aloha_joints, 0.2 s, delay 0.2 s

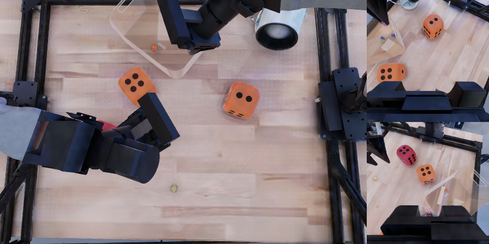R joints -25 112 92 -41 -20 -31, 127 -26 148, -15 56 -82, 96 27 1, 11. L joints -14 100 81 -50 -20 -43, -90 99 137, 22 -43 -88, -88 -47 0, 44. Camera -118 1 695, 12 1 -99, -3 -100 -1
[-0.250, 1.754, 1.414, -0.868, -0.355, -0.749, 0.60, -0.432, 1.946, 1.614, -0.715, -0.347, -0.545, 0.15]

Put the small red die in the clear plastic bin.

[-0.365, 1.926, 1.557, -0.899, -0.377, -0.869, 0.60, -0.450, 2.151, 1.843, -0.717, -0.387, -0.565, 0.08]
